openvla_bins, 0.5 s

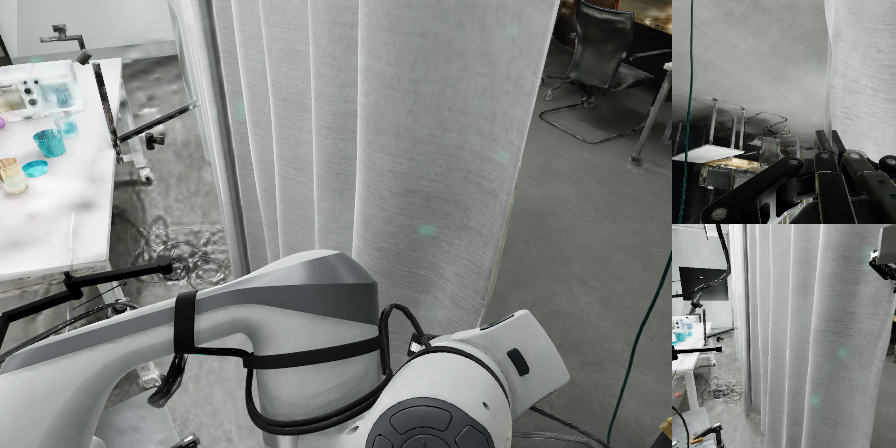R 165 154 584, 33 7 94, -91 -24 33, 4. Camera 1027, 0 -78 -62

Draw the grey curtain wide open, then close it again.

112 100 163 128 129 129 1
